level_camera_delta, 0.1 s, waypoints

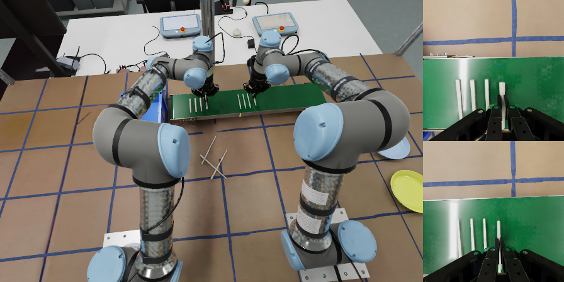R 197 840 693, 0 100 0, 100 0 8, 5. L -44 838 674, 0 100 1, 99 0 11, 7. Camera 946, -2 89 46, 100 2 0

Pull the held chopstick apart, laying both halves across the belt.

R499507501500501500495 L500508500500499500493
